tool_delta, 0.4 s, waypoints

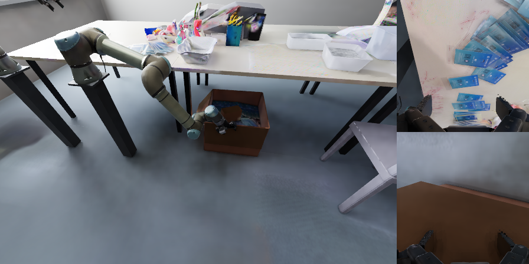R 225 888 855, 52 83 18, -85 52 7, 87. L -969 176 1376, 57 82 -8, 14 0 99, 87. Camera 450, -2 72 69, 100 2 0

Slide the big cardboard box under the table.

R491496498500500500501 L500500500500500500499
